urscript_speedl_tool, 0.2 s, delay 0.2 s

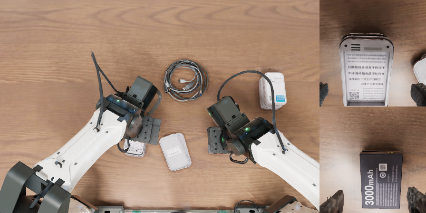R 163 838 188, -5 98 20, 100 4 5, 63. L -80 816 206, 5 99 9, 99 -4 -17, 79. Camera 890, -2 95 33, 100 2 0

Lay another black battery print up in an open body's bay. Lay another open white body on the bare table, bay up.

speedl(in_tool([-0.016, 0.007, 0.025, -0.06, -0.10, -0.01]), a=5) # right
rq_move(87) # right
speedl(in_tool([-0.013, -0.005, 0.037, 0.04, -0.14, -0.01]), a=5) # left
rq_move(43) # left
